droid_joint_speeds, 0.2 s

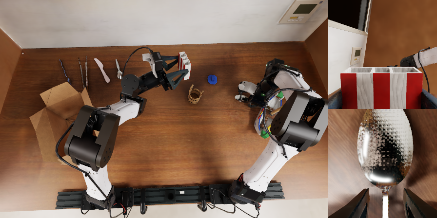R joints -21 128 95 -59 2 -77, 388 -407 21, -4 -3 -100, 82 -57 -1, 35. L joints -22 117 64 79 49 -30, 427 -45 285, 30 -91 28, -95 -25 19, 66. Camera 67 31 793, 36 -2 -93, -3 -100 0

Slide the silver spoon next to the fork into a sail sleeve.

[0.00, 0.00, 0.00, 0.00, 0.00, 0.00, 0.68, 0.00, 0.00, 0.00, 0.00, 0.00, 0.00, 0.36]
